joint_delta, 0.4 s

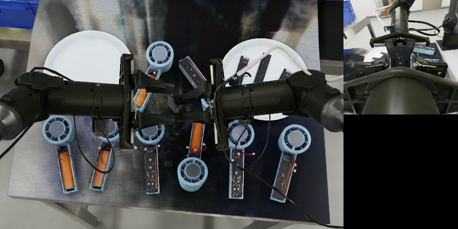R joints 18 97 -49 87 63 42, 260 -12 141, 0 94 -34, 99 4 13, 19. L joints -17 91 -46 -91 64 -43, 254 17 179, 6 -95 -30, -99 -2 -14, 42. Camera -20 13 859, 35 -1 -94, 0 -100 1

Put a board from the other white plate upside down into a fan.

R500500500500500500496 L495506492494492504487
